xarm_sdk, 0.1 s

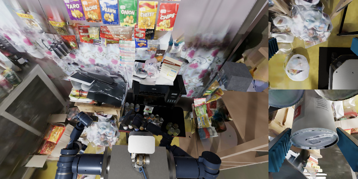R 454 149 104, 27 55 -79, -90 44 0, 52. L 399 435 166, 29 2 -96, 2 -100 -1, 92. Camera -94 42 1306, 62 -1 -79, 3 -100 3
right.set_servo_cartesian([453.8, 149.4, 104.0, 179.8, 37.8, -116.5])
right.set_gripper_position(482)
left.set_servo_cartesian([398.7, 434.8, 165.7, -179.1, -16.8, 0.9])
left.set_gripper_position(846)

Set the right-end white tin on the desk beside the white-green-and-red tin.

right.set_servo_cartesian([452.8, 147.7, 79.7, 179.7, 37.6, -116.8])
right.set_gripper_position(353)
left.set_servo_cartesian([399.7, 432.8, 166.7, -179.2, -16.8, 0.9])
